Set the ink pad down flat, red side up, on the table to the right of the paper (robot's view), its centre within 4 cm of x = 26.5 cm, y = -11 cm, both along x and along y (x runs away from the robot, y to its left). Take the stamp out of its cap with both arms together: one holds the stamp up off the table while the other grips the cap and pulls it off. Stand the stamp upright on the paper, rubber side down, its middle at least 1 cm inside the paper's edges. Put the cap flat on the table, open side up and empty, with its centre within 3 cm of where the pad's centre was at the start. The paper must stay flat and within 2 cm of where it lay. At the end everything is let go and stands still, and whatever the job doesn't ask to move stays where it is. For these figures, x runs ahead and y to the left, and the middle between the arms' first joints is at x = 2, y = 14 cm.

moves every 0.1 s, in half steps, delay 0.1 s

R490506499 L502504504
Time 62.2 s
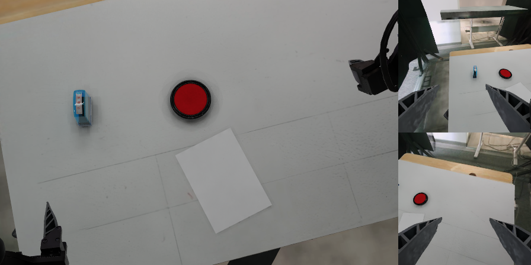C575 R560698333474583550588499548078e622596261 L443697277490558581599502511079e440625156

R480512498 L503510510498500500500
R455530493498498500500 L505524523494502499500
R437544489496496500500 L508532535494502499500
R409558486496494502500 L512544552492502499500
R397566486496494502500 L517554562490502497500
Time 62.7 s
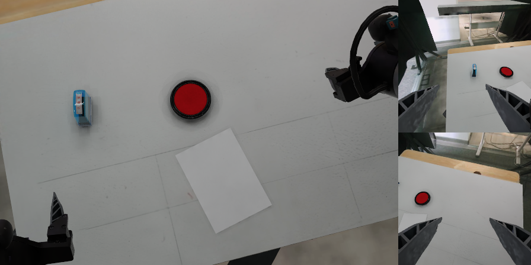C575 R550706332475584548587498549078e618607265 L444704283491563577600502510079e440634163

R385570483496494502500 L518556574490502497500
R385568483496494502500 L519560577490502499500
R383568483496494502500 L519562579490502499500
R385568485496494502500 L519564577488504497500
R385568483496494502500 L518558574488504497500
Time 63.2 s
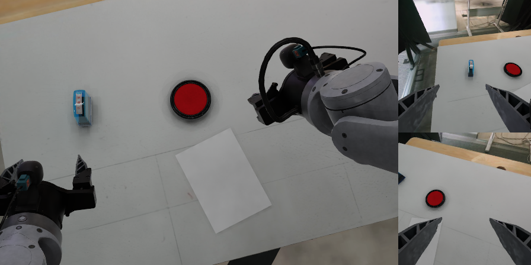C575 R526722329473585545585498553078e605628271 L448719299494570571600501508079e442649179

R387566483 L518556573490502499500
R399558484498496502500 L517546560492502499500
R411550486496496502500 L515538548492502497500
R440532493 L509524531
R458518495500496500500 L508514521498502500500
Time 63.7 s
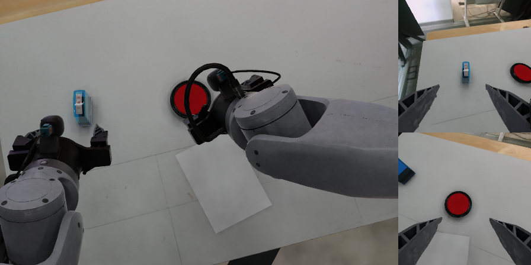C575 R504737326472586542583500556078e587643274 L451731313496576565600500506079e445657197

R480508498 L505508509
R492502499 L502502504
hold
hold
hold
R495508506 L504506504500500500473
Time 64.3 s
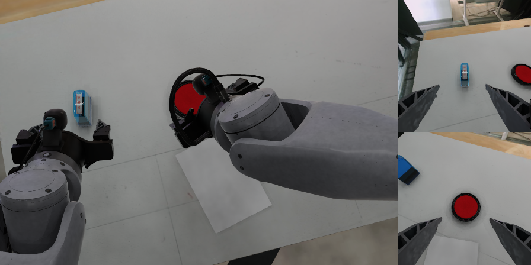C575 R500738325472586542582500557078e582645275 L452733315496576564600500505079e445658201

R493514509 L503510510500498500473
R486524517 L504520521500498500484
R483532522 L505528529
R483534522 L505532531
R484530518 L503532530
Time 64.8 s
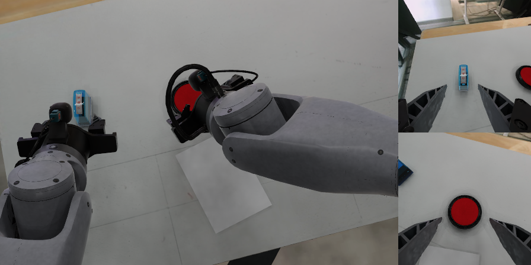C575 R498745329472587541582499557078e577647276 L453738320496576564600500506053e447659206

R486524513 L499530526
R487520511 L499526524
R491514507 L500516516
R493508505 L501508510
R496502502 L500504504
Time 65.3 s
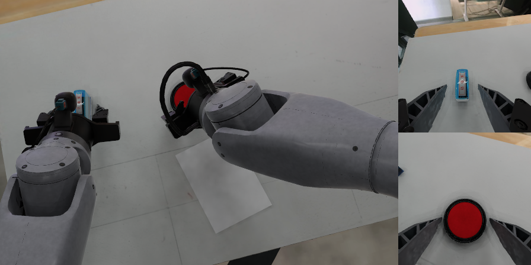C575 R496750332472587541582499557078e572648276 L452744325496576564600500506053e448660213

hold
hold
hold
R498500500500500502460 L502500500500498500460
R498500500500500502460 L502500500500498500460
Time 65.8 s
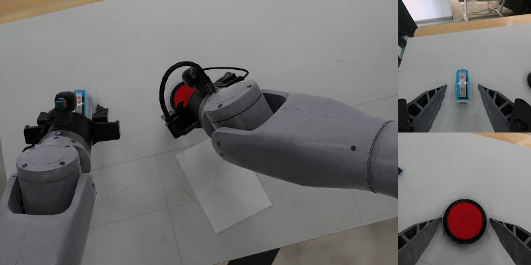C575 R496750332471586542582500557068e571648276 L453744325496576564600500506039e448660214

R500500500498500500460 L500500500500500500461
R500500500498500500460 L498500500498500500480
R500500500500502500460 L498500500498500500481
L498500500500500500481
L498500498500498500481
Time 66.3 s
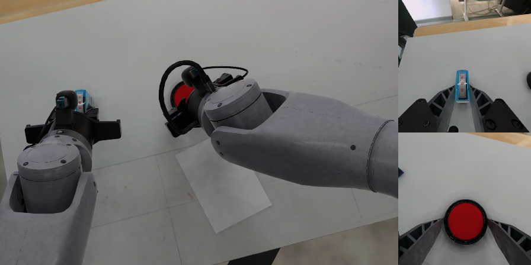C575 R496750332472586542582500557068e572648277 L453744325496577564600500506020e448660214

R500492500 L498498498
R500482500 L500494500
R513464495500498500490 L502484500
R525454491500496500490 L500478500
R561464475500488498490 L504470498500502500490
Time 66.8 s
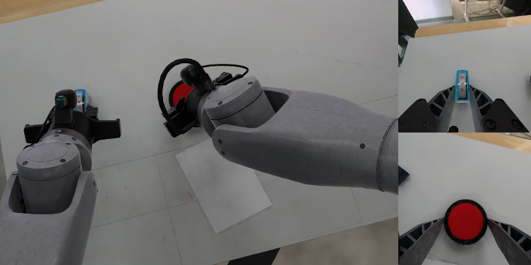C575 R496743331470586540582501558068e578645276 L453741325496577564600500507020e448660212

R589480458500482498490 L508464497
R619494445500478496490 L523462497502506500490
R625500442500478498490 L535466492502508500490
R632502439500478496490 L554470484500512500490
R632502439500478496490 L569470482500516500490
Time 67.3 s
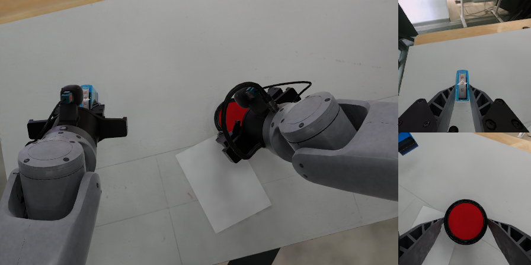C575 R520740317462586534568501573068e599634272 L460733323499577564600500501020e448660209

R630500436500478496490 L574472482500518500490
R632500439500478496490 L575474480500518500490
R617508443498480496490 L577472481500518498490
R604516452498482496490 L579472479500518498490
R566532469500490498490 L577472481502516500490
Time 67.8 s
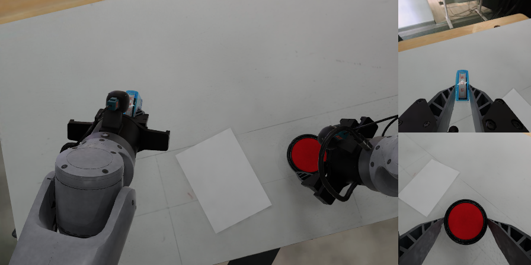C575 R547740303456586526552501585068e612622267 L478726318510577563599500485020e449660205

R540546484500496496490 L577474481500516500490
R509540491 L566478483500514500490
R499532494 L554480488502512498490
R498520498 L537486490500508498490
R498512496 L523490495
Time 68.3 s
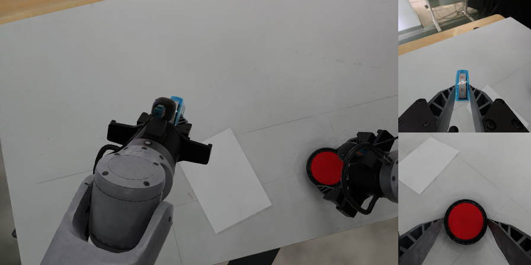C575 R552748301457587526551500586068e611623266 L492722315516577562597500475020e451660204

R500504498 L512494499
L506498499
hold
Le492500503
Le492500503
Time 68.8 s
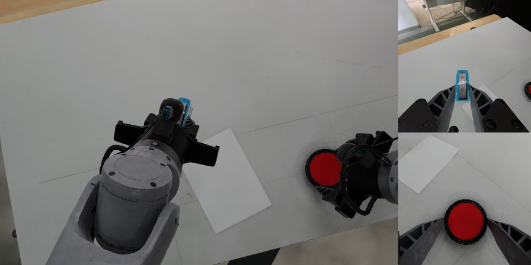C575 R552749301457587526551500586068e611624266 L494721314517577561597499474020e451660204

hold
hold
hold
hold
hold
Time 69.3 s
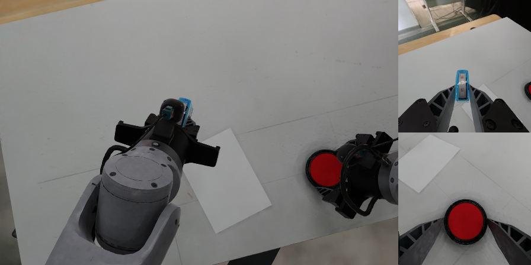C575 R552749301457587525551500586068e611624266 L494721314517577562597499474020e451660204

hold
hold
R500500500500500500514
R500500500500500500511
R500500500500500500509
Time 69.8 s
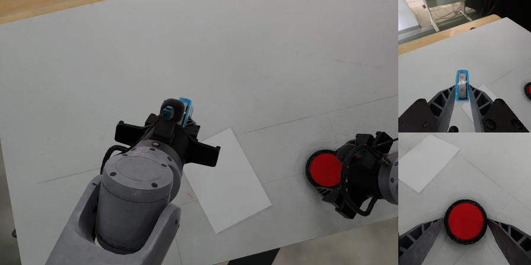C575 R552749301457587525551500586072e611624266 L494721314517577562597499474020e451660204

hold
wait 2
R502492498
R502482498
R502460498
R500444500500500502500
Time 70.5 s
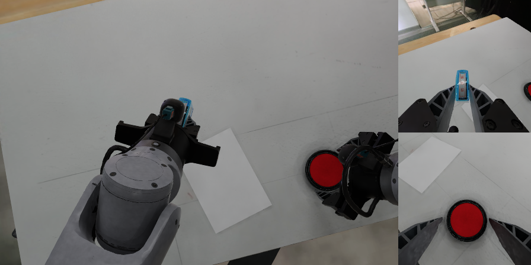C575 R552746300457587525550500586077e612622266 L494721314517577562597499474020e451660205

R470440513505496511500
R441444521508490515500
R400450529509486523500
R379452536511484527500
R367456537513482530500
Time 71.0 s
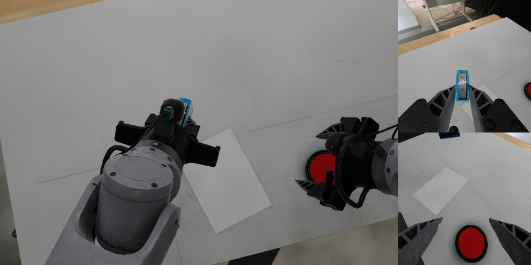C575 R535733304442578525542502591077e613620267 L494721314517577562597499474020e451660205

R369458537513482530500
R373458536513482528500
R377458534513484528500
R410470526508488521500
R440480517505492513500
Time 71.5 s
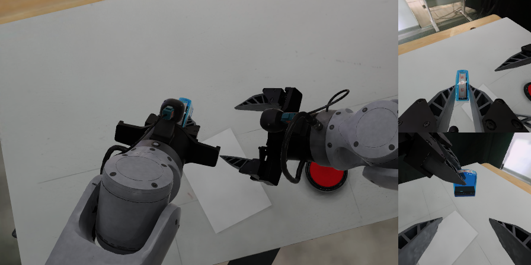C575 R506724311423559522528501596077e605628272 L494721314517577562597499474020e451660205

R473490511504498504500
R487494505
R496498504
R496498502
R496498502
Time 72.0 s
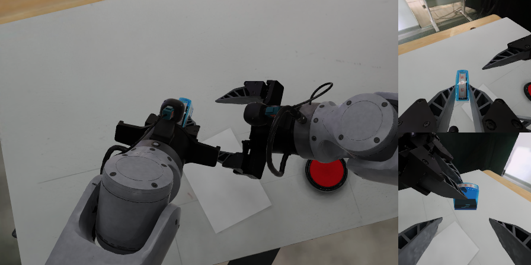C575 R503723313421558522527500596077e602630273 L494721314517577562597499474020e451660205

hold
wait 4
R492502503500500500486
R483506504500500500486
R469514509500500502492
R461522510
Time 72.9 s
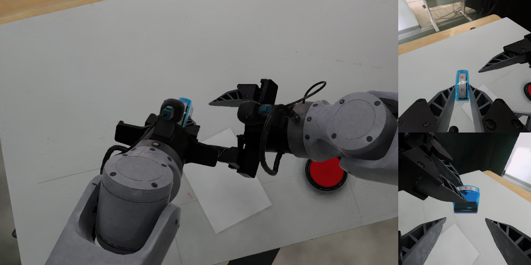C575 R500724314421558522527500596064e600632274 L494721314517577562597499474020e451660205

R461522508
R467520506
R479514504
R488508501
R496506500
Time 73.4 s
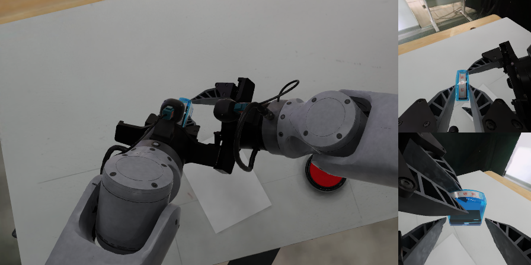C575 R493727316421557522527500596064e594637276 L494721314517577562597499474020e451660205

R500504500
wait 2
R502502498
hold
R502502498500498498494
R502502498500498498494
R500500500500500500488
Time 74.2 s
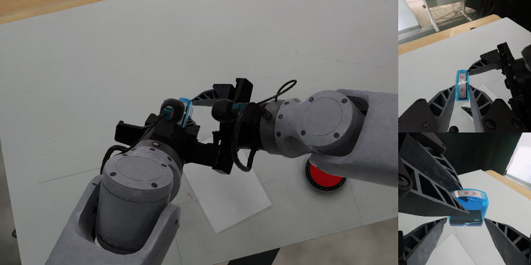C575 R493728315421557522527500596060e593637276 L494721314517577562597499474020e451660205

R500500500500500500488
R500500500500500500488
R500500500500500500488
R500500500500500500494
R500500500500500500494
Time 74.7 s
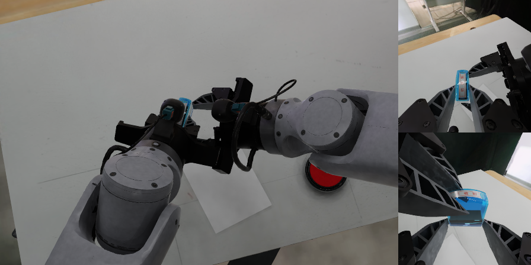C575 R493728315421557522526500596049e593637276 L494721314517577562597499474020e450660205

R500504500500500500494
R500506500500500500504
R502514500
R502520500
R504530500 L502498500
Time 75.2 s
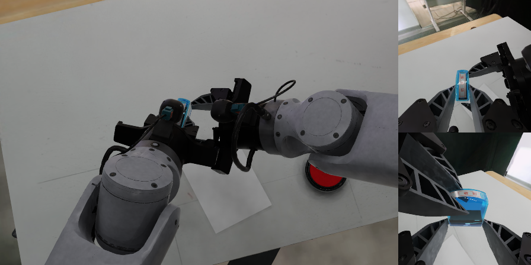C575 R492729315420556521526501597049e592638276 L493722314516577562597500474020e450660205

R508540501 L506494503
R514544502 L510492503
R500526498 L498504500
R496512496 L494506497
R496504496 L496504500
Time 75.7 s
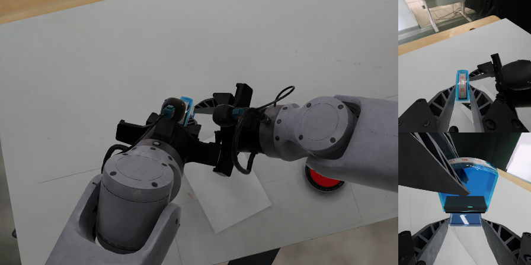C575 R493736316421557522527500596048e589641275 L495721315518577562597499474020e451660205

R498502498 L496502500
hold
hold
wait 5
R502506514 L508510487500510500490
R505512529 L517518474500516500490
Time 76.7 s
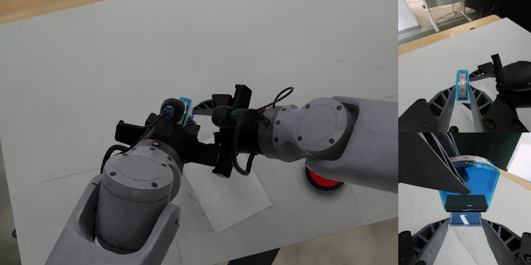C575 R493737316421558521526501597048e586642276 L495721314519577562596499472020e448659204

R507526561 L537540444500532502490
R510536586 L558558418500546500490
R507542575 L555572410498548502490
R491532561504504502500 L566576403494548499490
R482524532 L548568431496532500490
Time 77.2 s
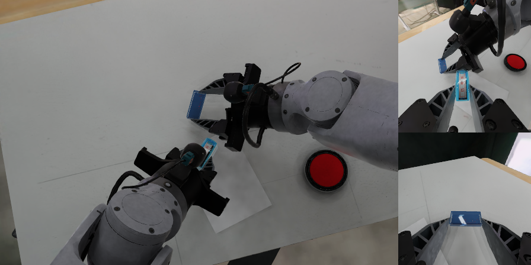C575 R496746330421558521526500597048e574646278 L507735296539576551580499440020e440657204

R493526511 L513558471500514502490
R495514506 L507542491500506500490
R496506504 L507530495
R498502504 L504516500
L504508498
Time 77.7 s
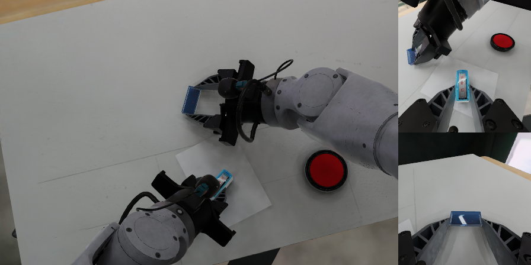C575 R496750331421558521526500597048e564649278 L508745292541577549576500435020e439658206

R498498504 L506502501
R500496504 L506500501
R500498504 L506498499
R502500504 L506498499
L506498499
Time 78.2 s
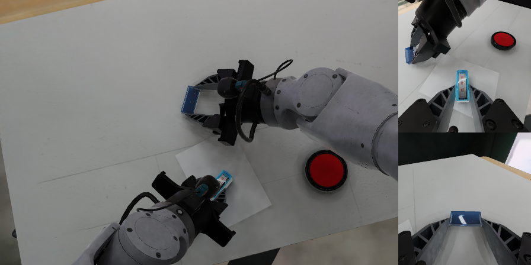C575 R496751331421558521526500596048e563649278 L508746292541577549576500435020e440658207

L504498500
hold
hold
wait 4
R500500500500500500518 L500500500500500500520
R500500500500500500518 L500500500500500500520
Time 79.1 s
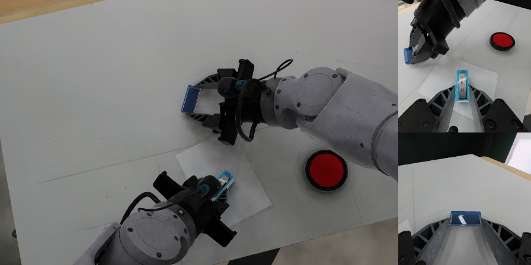C575 R496750331421558521526500596051e563649278 L509745292542577549576500435021e440658207

R500500500500500500511 L500500500500500500516
hold
hold
hold
hold
R502494500500500500513 L496496496500500500540
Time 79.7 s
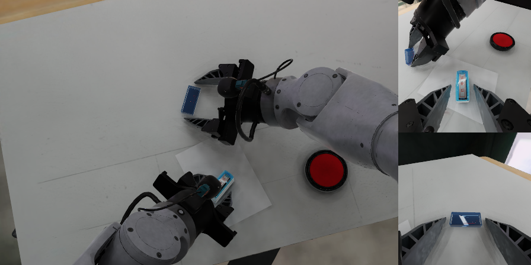C575 R496750331421558521526500596065e565648278 L509745292542577549576500435038e439657206

R502488498500500500513 L495490493500500500540
R514474500500502500507 L484478482500500500527
R520462498 L477466475500500502508
R538452500 L471454471
R548444501 L471444471
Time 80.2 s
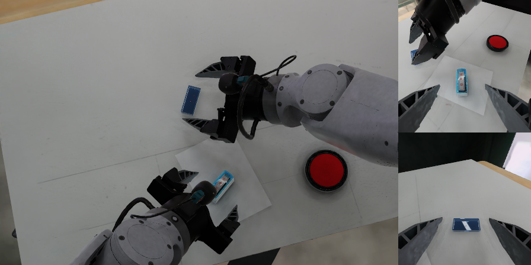C575 R497742331420557522527501596077e576644279 L506738288542577549576500434078e435655202

R556444506 L471440473
R557444509 L473440473
R545460507 L480456480
R532474506 L485474486
R514490502 L491490495
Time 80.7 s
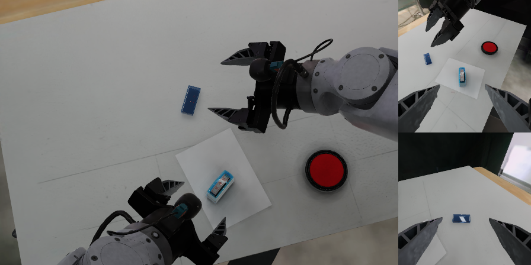C575 R507731331421557522527501596077e591636279 L502725283542576549576500434078e427650195

R508496503 L492498499
R504500502 L494502499
R504502502 L494502499
R504502502 L496502500
R504502502 L496502500
L496502500
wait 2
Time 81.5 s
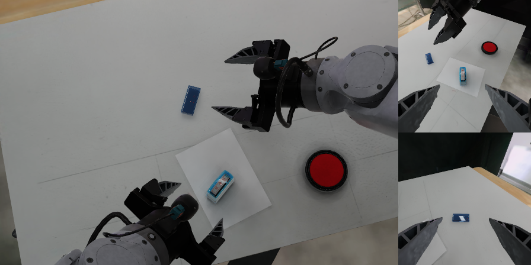C575 R507730332421557522527500596077e592635279 L501725283542577549576500435078e427650194

hold
hold
hold
hold
hold
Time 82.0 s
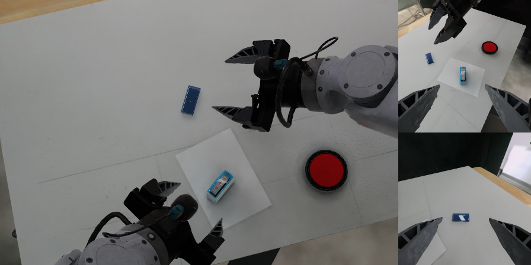C575 R508730332421557522527500596077e592635279 L501725283542577549576500435078e427650194

hold
hold
hold
hold
hold
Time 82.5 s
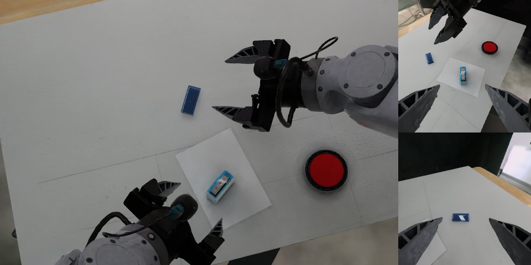C575 R508730332421557522527500596077e592635279 L501725283542577549576500435078e427650194

hold
hold
hold
hold
hold
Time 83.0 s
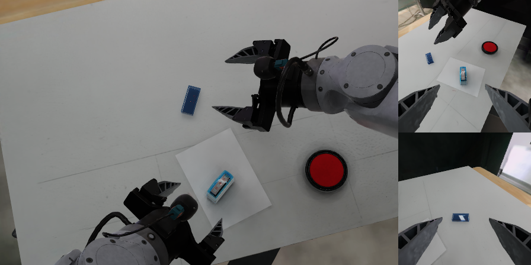C575 R508730332421557522527500596077e592635279 L501725283542577549576500435078e427650194

done
